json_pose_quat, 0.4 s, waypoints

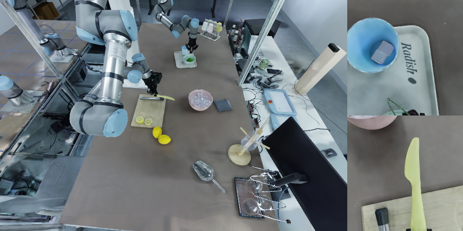R 233 -352 168, 27 -4 -96, -18 -98 -1, 21. L 512 355 97, -1 10 -99, 100 7 0, 18. Camera 418 -1145 1008, -3 58 -81, 100 7 1
{"right": {"position": [0.233, -0.352, 0.168], "rotation": [0.009, 0.986, -0.092, 0.138], "gripper": 0.021}, "left": {"position": [0.512, 0.355, 0.097], "rotation": [0.039, -0.682, -0.730, -0.033], "gripper": 0.018}}

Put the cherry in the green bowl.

{"right": {"gripper": 0.000}, "left": {"position": [0.510, 0.335, 0.099], "rotation": [0.039, -0.682, -0.729, -0.034]}}
